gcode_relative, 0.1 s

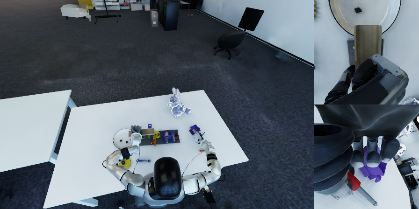R 365 -339 17, 37 -56 -74, -69 -70 19, 16, tips 7 -82 133, 7 -110 131, 13 -77 86, 27 -80 86, 39 -82 70. L 356 156 144, 18 -5 -98, 98 4 18, 42, tips 6 66 136, 2 121 135, 10 78 86, 25 81 82, 38 84 71. Camera -129 50 1011, 66 -4 -75, -4 -100 2

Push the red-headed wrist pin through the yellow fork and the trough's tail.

T1 G91 G1 X0.2 Y0.1 Z3.3 A0.0 B0.0 C0.0 S0.0
T2 G91 G1 X0.0 Y0.0 Z0.0 A0.0 B0.0 C0.0 S0.0
